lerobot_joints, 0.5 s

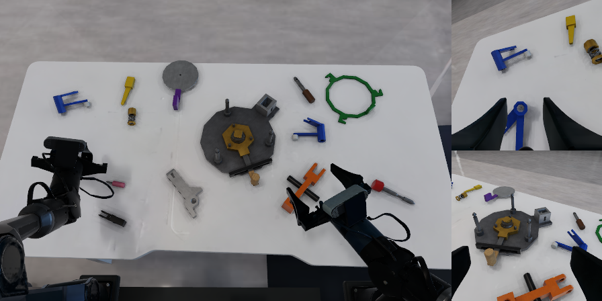R joints 37 54 -7 19 -23 -16, 230 -165 169, 81 48 -34, 50 -86 0, 99. L joints 9 87 -17 -8 -36 28, 331 379 100, 83 23 -51, 4 -93 -36, 35. Camera 2 1 852, 40 2 -92, 2 -100 -1
{"right_j1.pos": 37.4, "right_j2.pos": 53.9, "right_j3.pos": -6.7, "right_j4.pos": 19.3, "right_j5.pos": -23.4, "right_j6.pos": -15.9, "right_grip.pos": 99, "left_j1.pos": 8.9, "left_j2.pos": 87.1, "left_j3.pos": -17.3, "left_j4.pos": -8.4, "left_j5.pos": -35.5, "left_j6.pos": 27.6, "left_grip.pos": 35}

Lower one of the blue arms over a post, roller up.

{"right_j1.pos": 37.4, "right_j2.pos": 53.9, "right_j3.pos": -6.7, "right_j4.pos": 19.2, "right_j5.pos": -23.4, "right_j6.pos": -15.8, "right_grip.pos": 100, "left_j1.pos": 12.3, "left_j2.pos": 96.4, "left_j3.pos": -14.6, "left_j4.pos": -7.6, "left_j5.pos": -45.5, "left_j6.pos": 26.1, "left_grip.pos": 35}
